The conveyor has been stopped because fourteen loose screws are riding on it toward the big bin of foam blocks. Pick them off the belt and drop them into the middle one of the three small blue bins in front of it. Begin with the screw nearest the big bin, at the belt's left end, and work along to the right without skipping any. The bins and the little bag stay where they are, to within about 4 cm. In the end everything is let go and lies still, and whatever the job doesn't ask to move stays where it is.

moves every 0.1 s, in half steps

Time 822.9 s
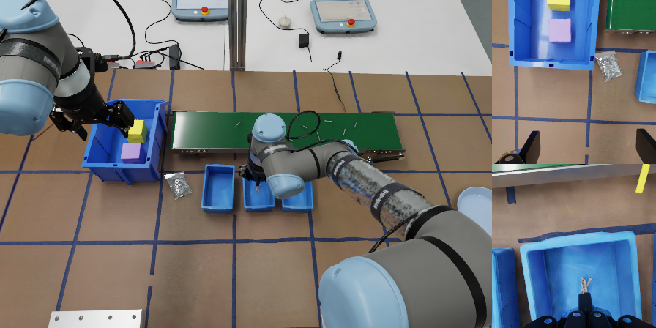C563 R516738355500600500600500494008 L425656345501600501600499508088

R500430498500500500519
R491390524500500500506
R483360554
R483386552
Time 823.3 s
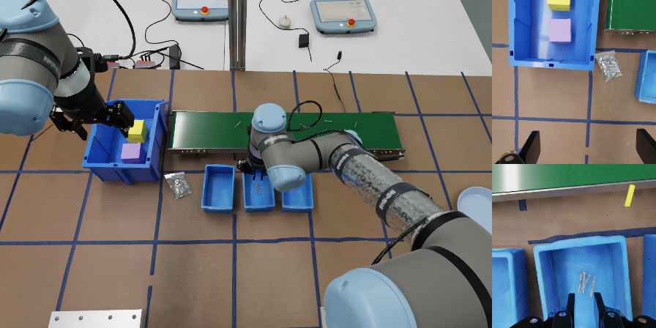C563 R515728357500600500600500494020 L425656345501600501600499508088

R485420540
R491454524
R496476512
R498490504
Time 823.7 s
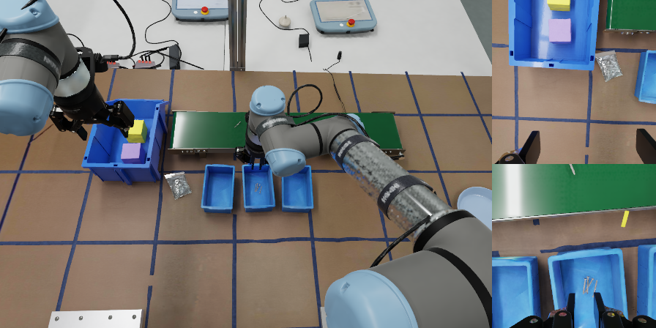C563 R514720361500600500600500494020 L425656345501600501600499508088

R498494502
hold
R496498508500504500500
R489498530500512500500
R478500561500526500500
